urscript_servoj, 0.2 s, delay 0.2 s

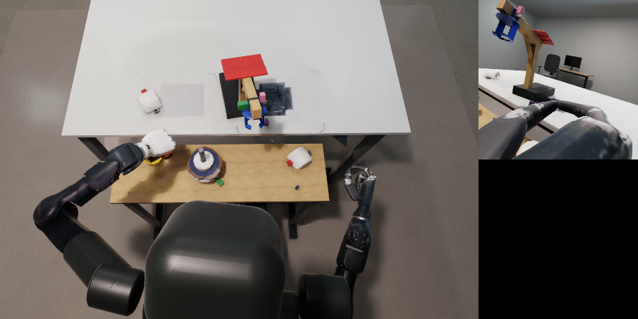R joints 8 -19 -21 -11 16 -1 2, 382 -376 146, 77 61 15, 58 -79 21, 0, tips -1 99 165, 6 127 168, -6 102 117, -26 105 118, -44 107 116. L joints -40 55 -41 -17 44 -7 -44, 436 233 74, 20 10 -97, 65 -76 6, 46, tips -6 73 182, -5 139 187, 9 98 122, 27 101 123, 45 104 119. Camera 12 -37 1085, 37 1 -93, 4 -100 0
servoj([0.1382, -0.3350, -0.3648, -0.1978, 0.2865, -0.0154, 0.0396]) # right
rq_move(255) # right
set_thumb([-0.001, 0.099, 0.165]) # right
set_index([0.006, 0.127, 0.168]) # right
set_middle([-0.006, 0.102, 0.117]) # right
set_ring([-0.026, 0.105, 0.118]) # right
set_little([-0.044, 0.107, 0.116]) # right
servoj([-0.7053, 0.9660, -0.7206, -0.2963, 0.7740, -0.1174, -0.7691]) # left
rq_move(128) # left
set_thumb([-0.006, 0.073, 0.182]) # left
set_index([-0.005, 0.139, 0.187]) # left
set_middle([0.009, 0.098, 0.122]) # left
set_ring([0.027, 0.101, 0.123]) # left
set_little([0.045, 0.104, 0.119]) # left

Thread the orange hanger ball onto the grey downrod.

set_index([0.006, 0.127, 0.169]) # right
servoj([-0.9548, 0.8387, -0.7412, -0.3420, 0.6610, -0.1141, -0.9673]) # left
rq_move(255) # left
